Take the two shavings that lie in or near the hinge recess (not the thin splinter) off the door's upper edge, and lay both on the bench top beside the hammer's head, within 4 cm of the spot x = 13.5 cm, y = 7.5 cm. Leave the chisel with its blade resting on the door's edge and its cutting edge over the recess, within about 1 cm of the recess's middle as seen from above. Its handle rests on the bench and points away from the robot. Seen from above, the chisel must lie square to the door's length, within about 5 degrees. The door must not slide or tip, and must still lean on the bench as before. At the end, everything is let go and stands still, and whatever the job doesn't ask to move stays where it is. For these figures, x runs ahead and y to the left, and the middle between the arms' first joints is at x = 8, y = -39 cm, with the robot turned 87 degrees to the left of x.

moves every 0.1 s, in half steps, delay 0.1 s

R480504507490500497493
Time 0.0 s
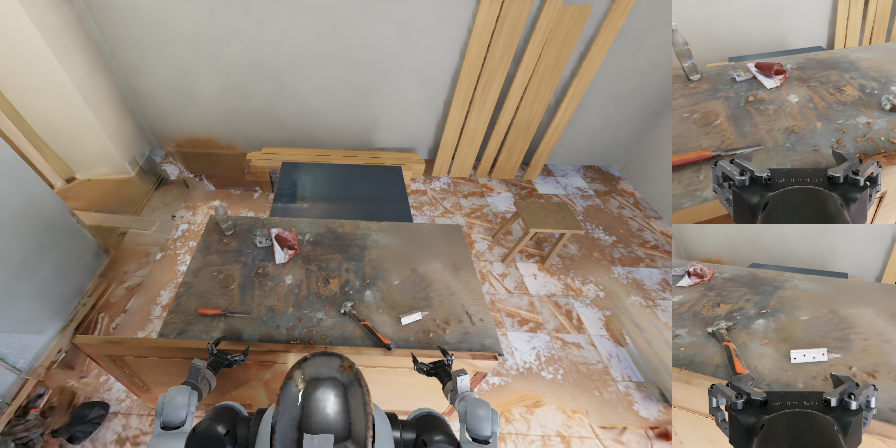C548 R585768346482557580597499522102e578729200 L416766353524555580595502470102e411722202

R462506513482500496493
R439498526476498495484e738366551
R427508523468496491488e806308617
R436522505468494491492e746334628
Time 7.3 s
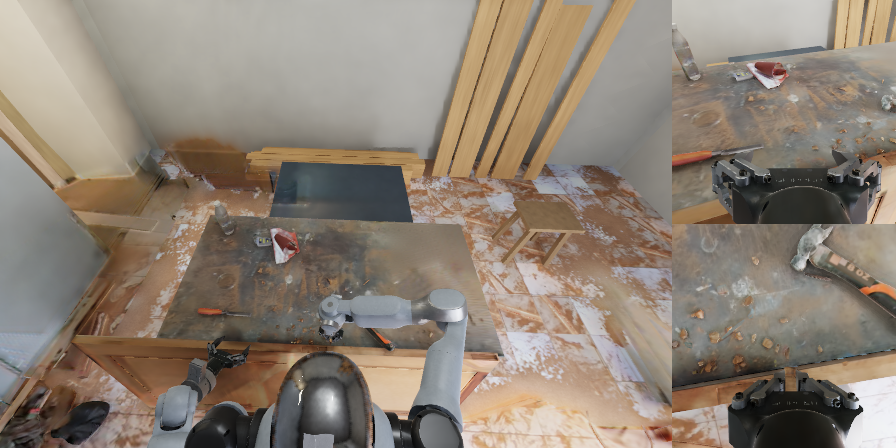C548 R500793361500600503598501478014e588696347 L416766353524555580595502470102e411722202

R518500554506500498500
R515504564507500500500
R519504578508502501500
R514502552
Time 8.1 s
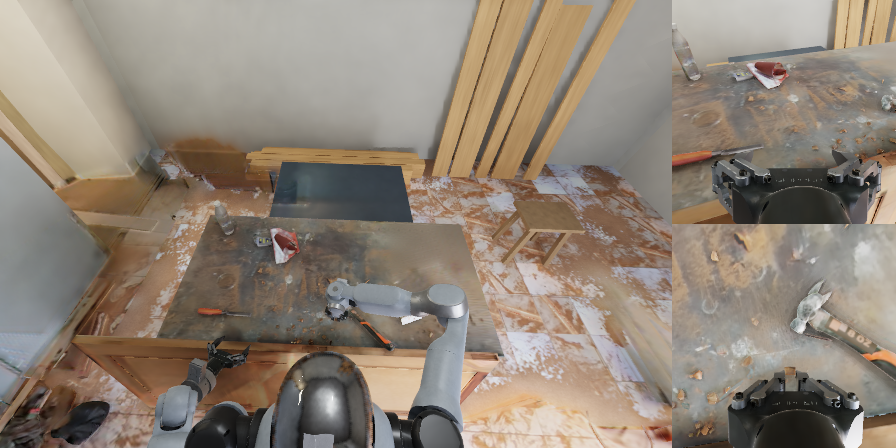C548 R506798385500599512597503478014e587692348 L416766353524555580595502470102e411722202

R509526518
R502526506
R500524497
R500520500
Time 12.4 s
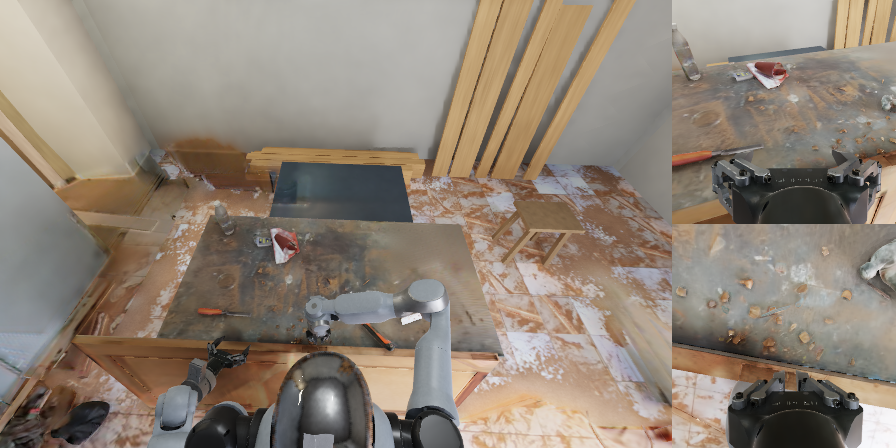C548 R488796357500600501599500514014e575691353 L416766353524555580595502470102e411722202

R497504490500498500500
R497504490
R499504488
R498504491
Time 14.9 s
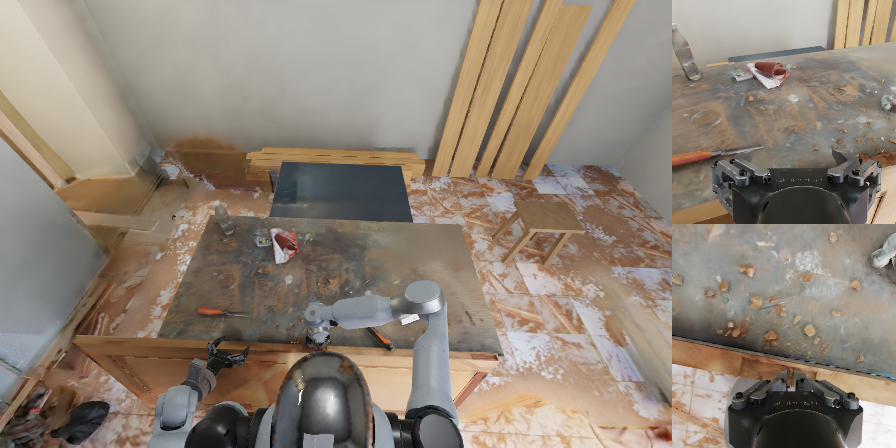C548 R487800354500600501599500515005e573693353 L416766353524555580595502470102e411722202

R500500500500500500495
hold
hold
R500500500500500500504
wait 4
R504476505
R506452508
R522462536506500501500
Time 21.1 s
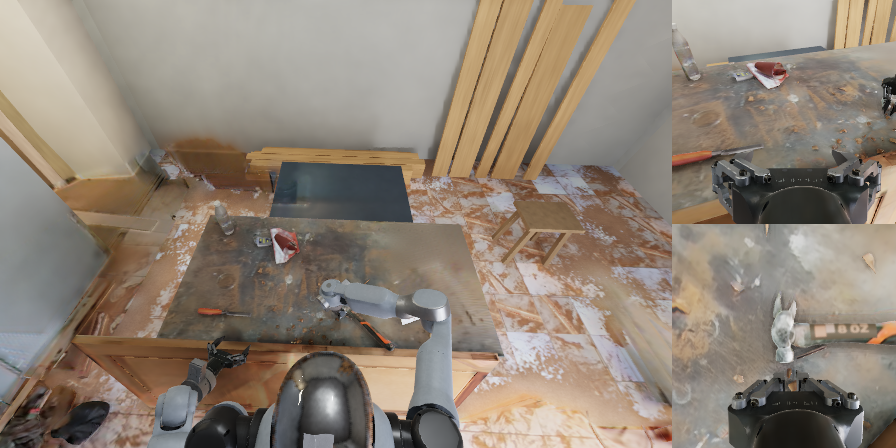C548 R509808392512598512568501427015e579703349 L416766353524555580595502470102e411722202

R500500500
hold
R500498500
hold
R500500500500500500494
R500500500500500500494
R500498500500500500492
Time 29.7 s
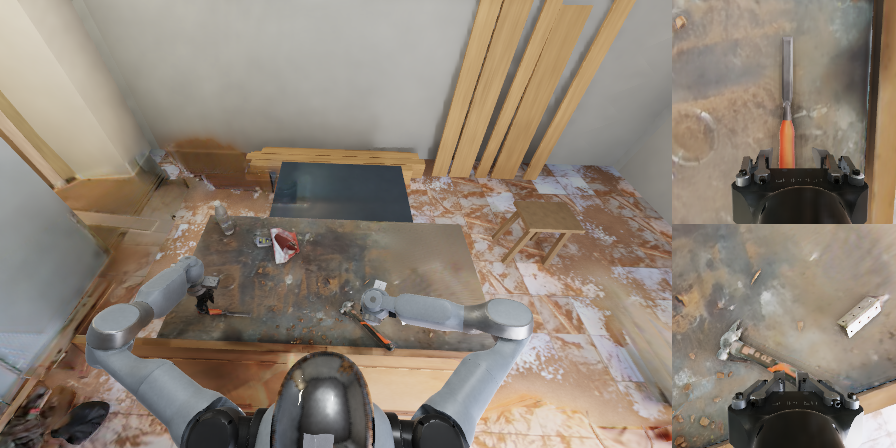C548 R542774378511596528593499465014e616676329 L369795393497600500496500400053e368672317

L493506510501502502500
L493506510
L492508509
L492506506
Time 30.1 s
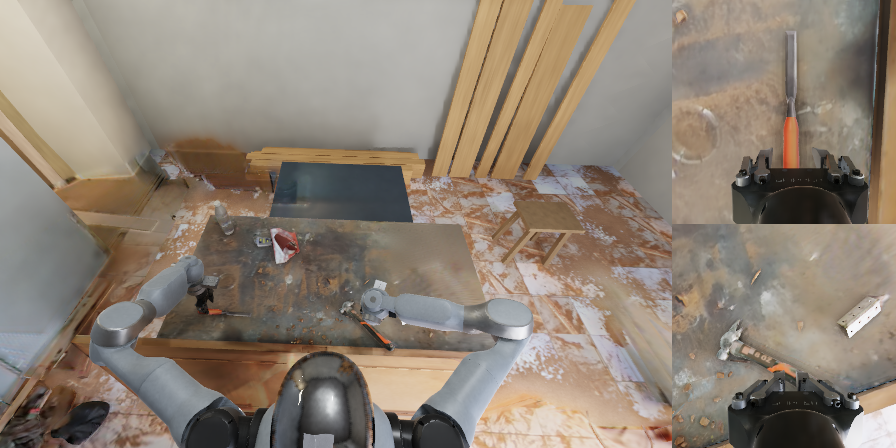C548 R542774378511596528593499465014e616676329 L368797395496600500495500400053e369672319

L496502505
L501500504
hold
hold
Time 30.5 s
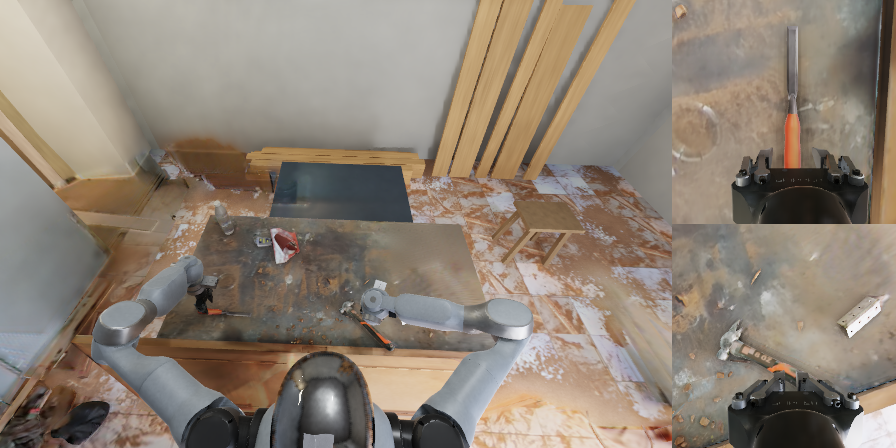C548 R542774378511596528593499465014e616676329 L367797395496600500496500400053e370673320

hold
L514510499
L525520496
L521528494
L509528496
L500524497
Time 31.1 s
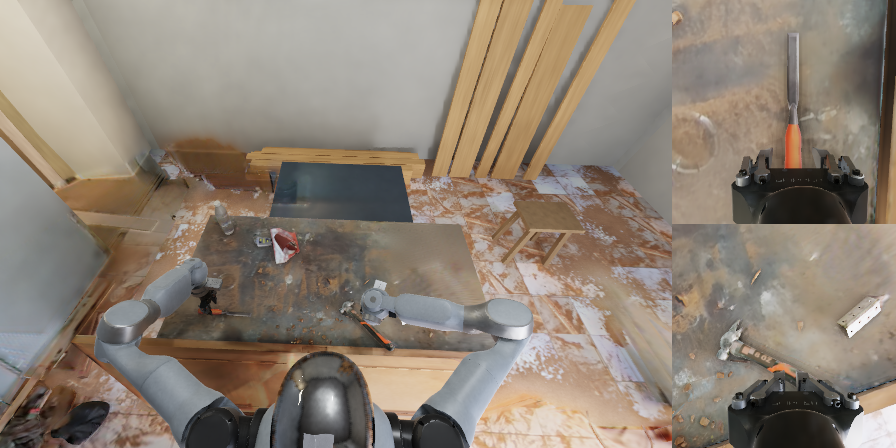C548 R542774378511596528593499465014e616676329 L371802395496600500495500400053e371674321

L499516498
L500512500
L498512501
L500512500
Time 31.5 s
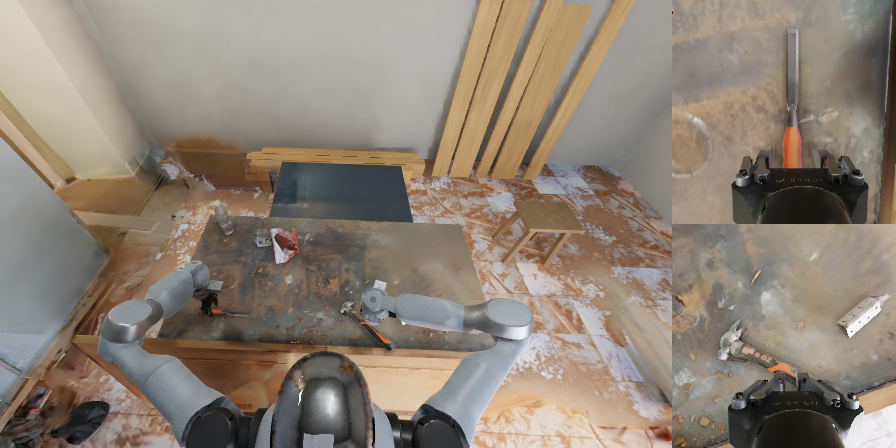C548 R542774378511596528593499465014e616676329 L370805395496600500495500400053e371675322

L500512500
L501512502e510498513
L500510500e511496514
L496504501500500503460
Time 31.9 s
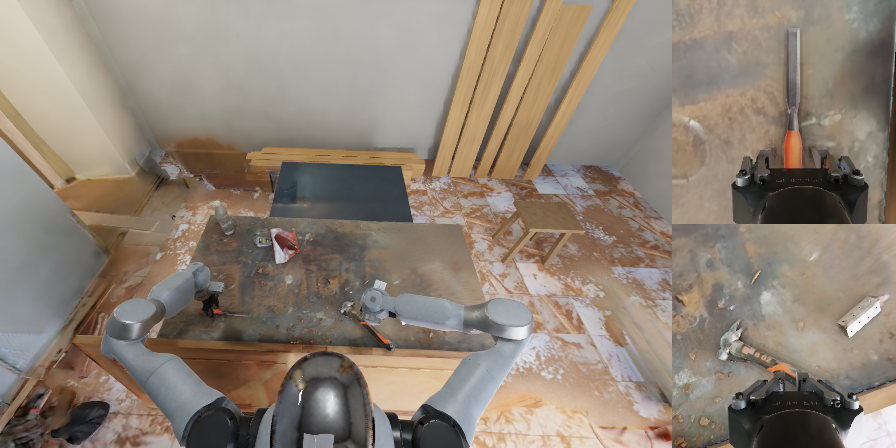C548 R542774378511596528593499465014e616676329 L371807395496600500496500400053e372676324

L496500501498500501460
L498500501500500500466
L497500500500500500484
L498500497500500500484
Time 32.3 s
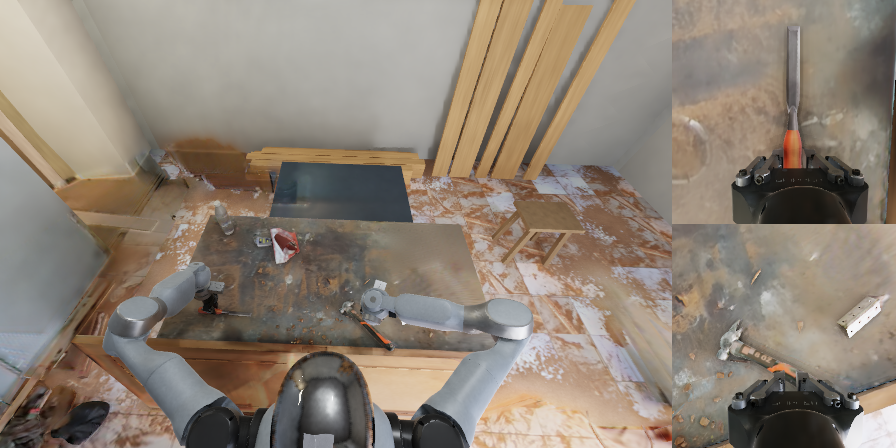C548 R542774378511596528593499465014e616676329 L371808395496600500495500400024e373675325

L498500497498500501484
hold
hold
hold
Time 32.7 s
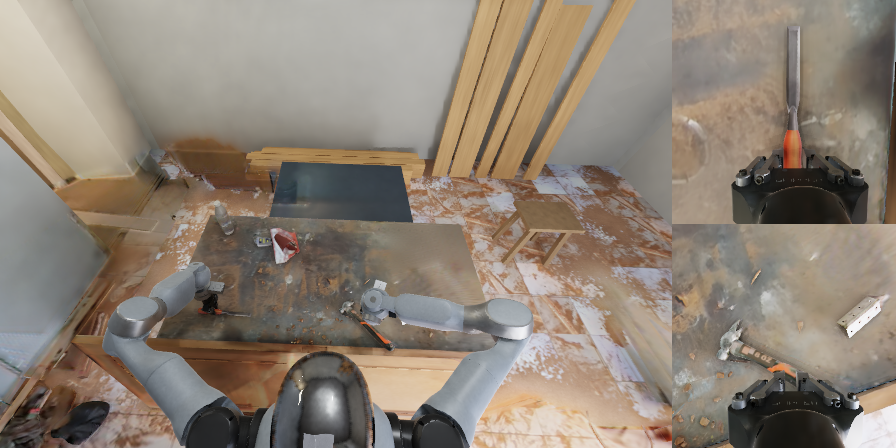C548 R542774378511596528593499465014e616676329 L371808395496600500495500400024e373675324

hold
L500474500499500496490
L500446500500500490490
L534438505502510486490
L568448501501524484490
L587466499499530488490
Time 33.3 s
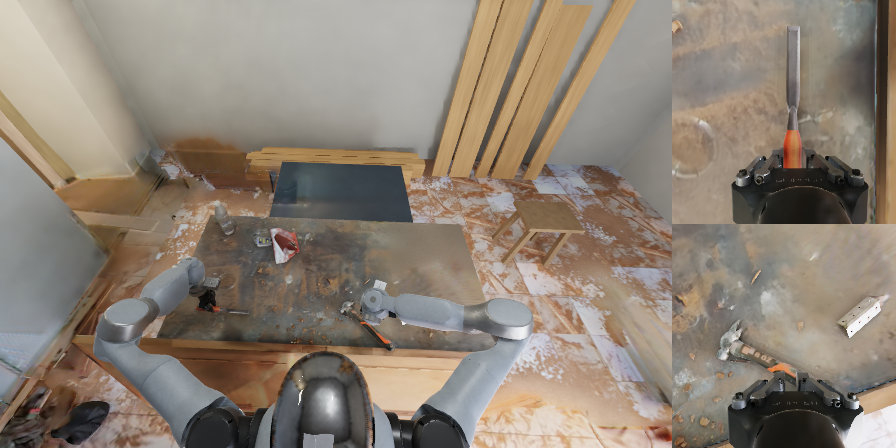C548 R542774378511596528593499465014e616676329 L376797394503600499487499401024e371672321

L580480500500528493490
L572490499499524496490
L573488500499524496490
L577488499499528496490
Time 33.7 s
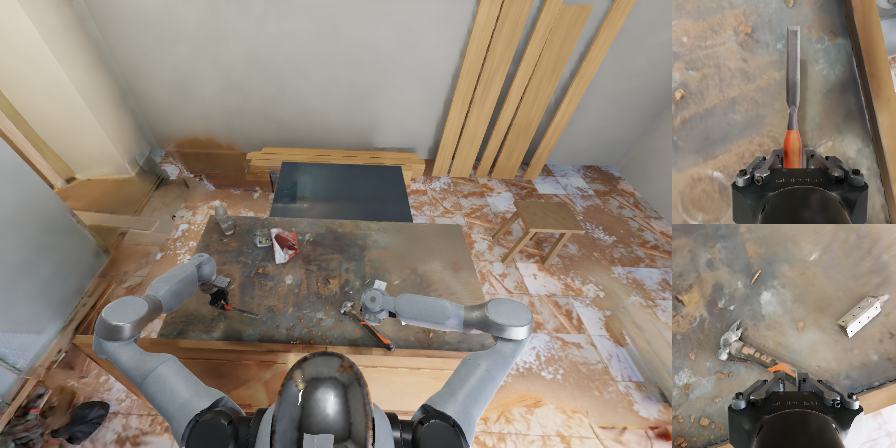C548 R542774378511596528593499465014e616676329 L390795394506600497470499405024e372669322

L573488500499526496490
L573492500499526496490
L574496499500526497490
L577496499500526497490
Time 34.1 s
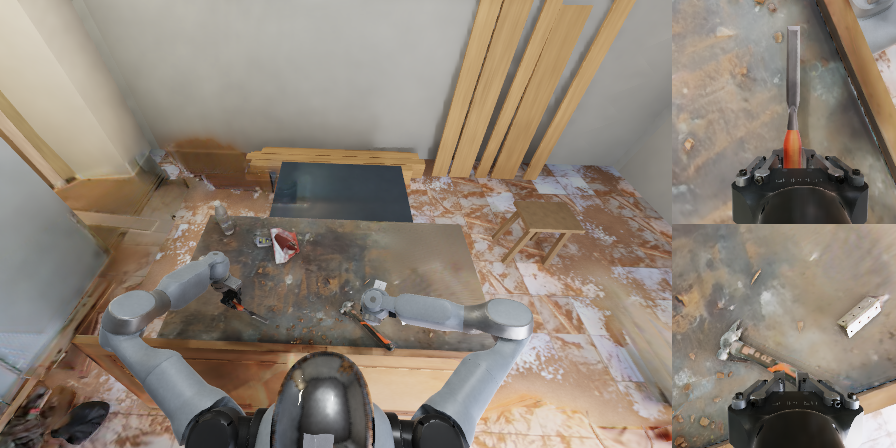C548 R542774378511596528593499465014e616676329 L402793394507600496455499411024e375668326

L577498499499526498490
L577498499499526498490
L576500498500526497490
L574500499500526497490
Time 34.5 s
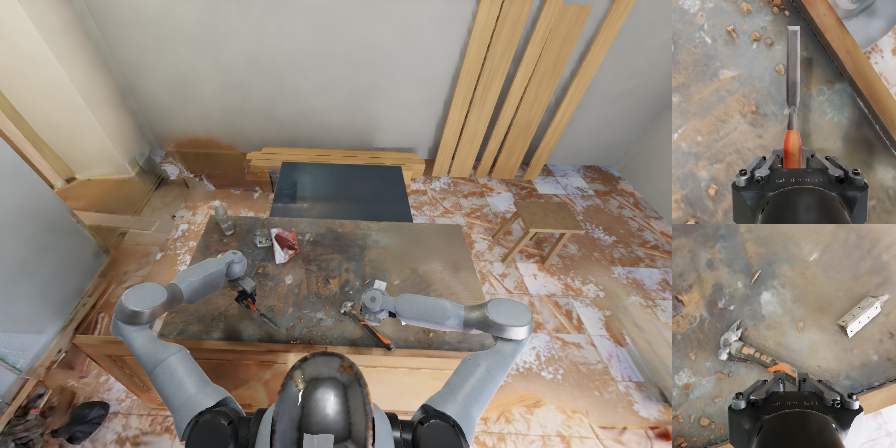C548 R542774378511596528593499465014e616676329 L416793394506600494439499421024e380666331

L578502497499526498490
L577500499499526498490
L576500498499526498490
L576500498500526497490
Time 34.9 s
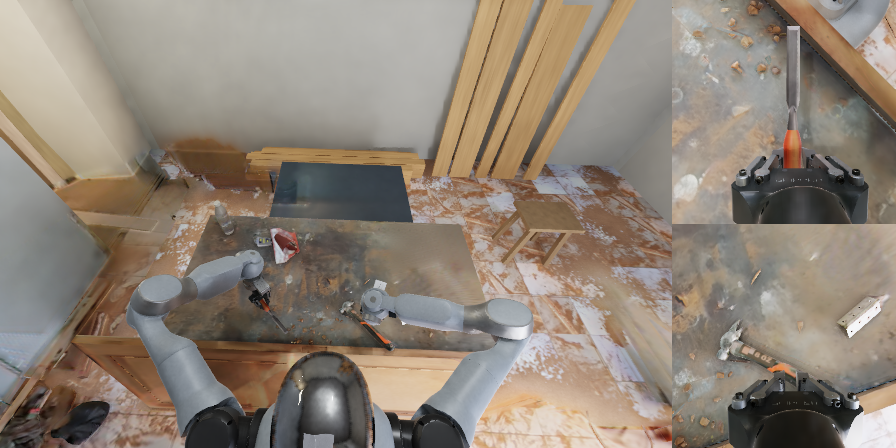C548 R542774378511596528593499465014e616676329 L430793394505600492426499433024e387666337

L576500498500524497490
L573500497499524498490
L577500499499526498490
L573500500499526498490
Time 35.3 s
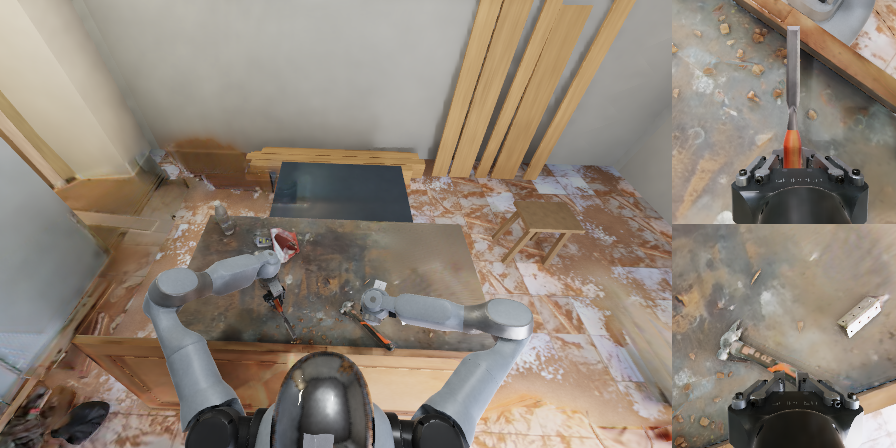C548 R542774378511596528593499465014e616676329 L445794394505599491415499447024e395666343

L573500500500524500490
L574500502502524499490
L573500500500526497490
L570500500499524498490
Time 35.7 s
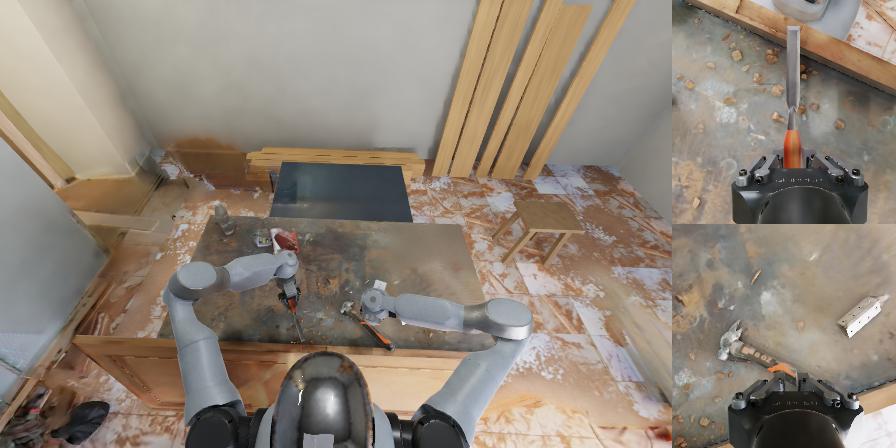C548 R542774378511596528593499465014e616676329 L461794393503599490406499466024e406666350

L574500502499524498490
L574498502499524498490
L566504501500524500490
L557510499500522500490
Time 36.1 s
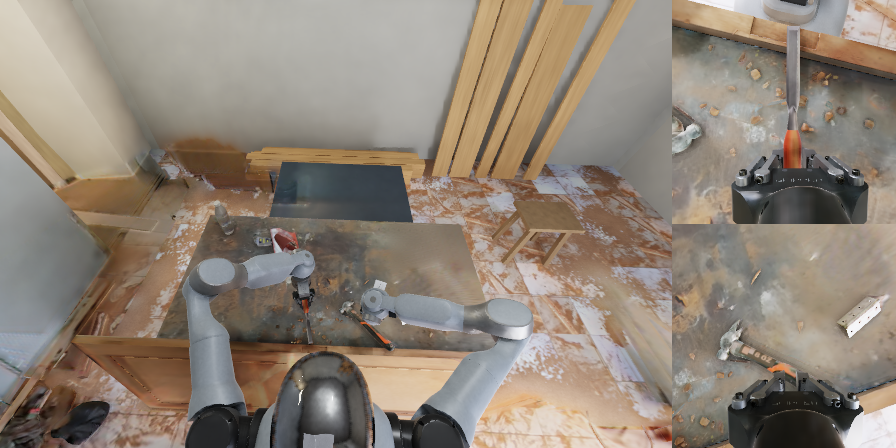C548 R542774378511596528593499465014e616676329 L475795394501599489401499484024e416668354

L550510497499520498490
L540508500499516498490
L524512499499510498490
L510518497499506498490
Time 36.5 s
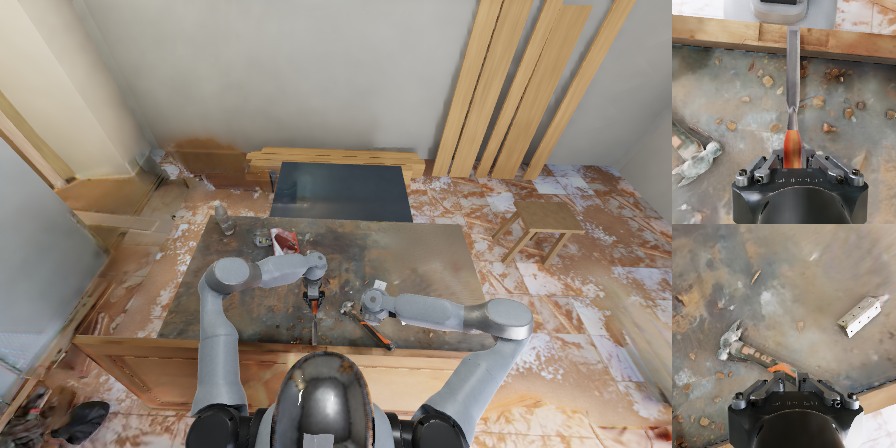C548 R542774378511596528593499465014e616676329 L483797393500599488400499495024e423670356

L504518495500504500490
L504514495500504500490
L506512495499504498490
L504512495499504498490
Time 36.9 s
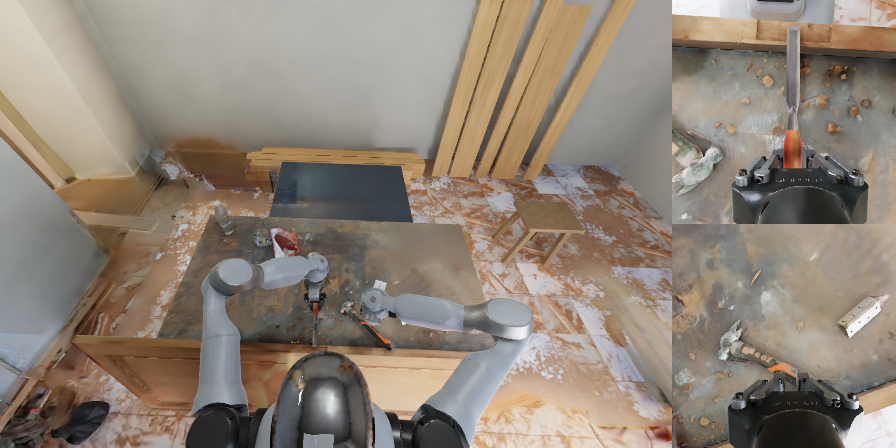C548 R542774378511596528593499465014e616676329 L483800392500599488400499498024e424672357

L502512496500504500490
L504512495
L506508495499504498490
L503504498
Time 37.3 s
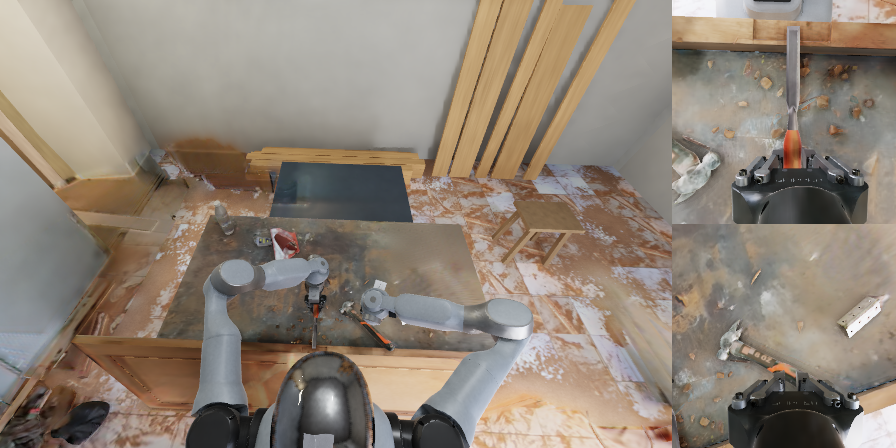C548 R542774378511596528593499465014e616676329 L484803392499599488400499501024e425673357

hold
hold
hold
L502504496
L502508496497498500490
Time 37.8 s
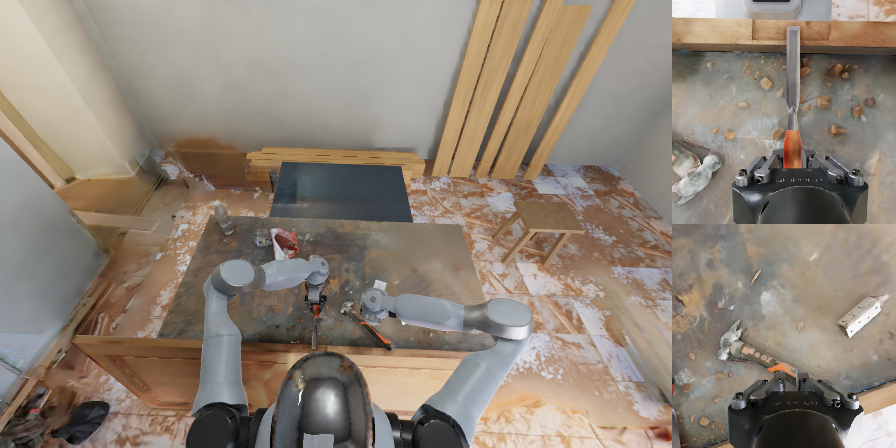C548 R542774378511596528593499465014e616676329 L484803392500599488400500501024e425674357

L501510494
L500510497
L502510499
L501510502
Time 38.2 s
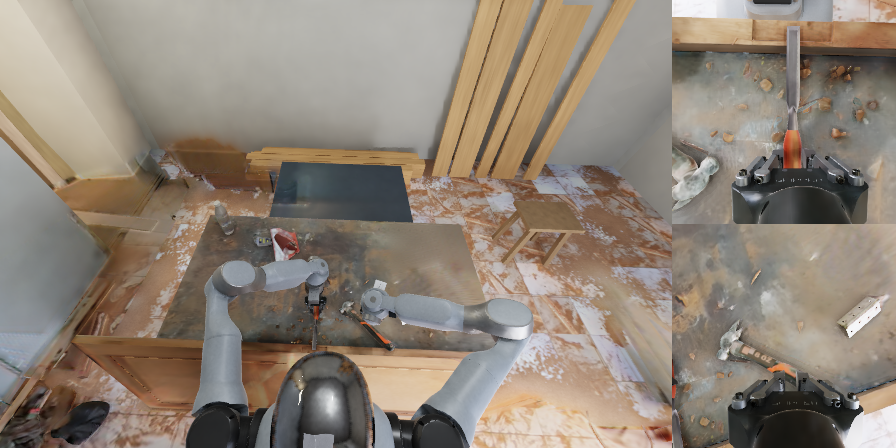C548 R542774378511596528593499465014e616676329 L484805391500599487400500500024e425675357

L501510502
L502510499
L500500500
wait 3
L500502500500500500518
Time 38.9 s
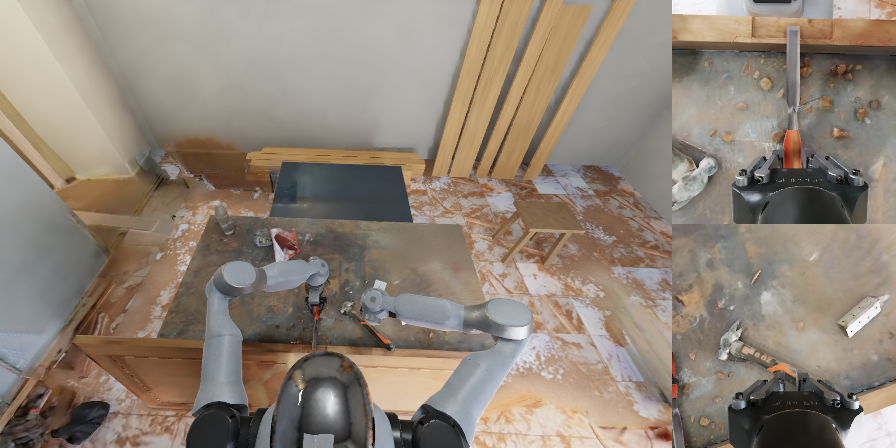C548 R542774378511596528593499465014e616676329 L484806391500599487400500500024e426676357

L500502500500500500518
L500500500500500500515
L500500500500500500505
hold
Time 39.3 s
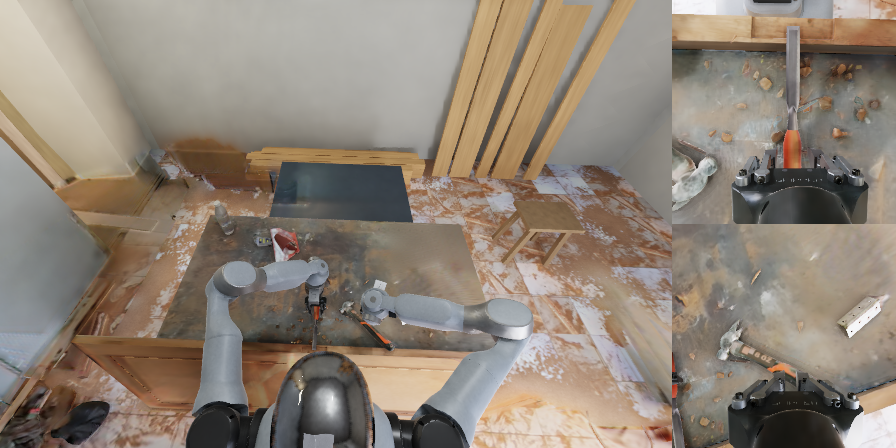C548 R542774378511596528593499465014e616676329 L484806391500599487400500500040e426675357

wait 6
L500478503
L501456504
L491428512
L481416512504500499500
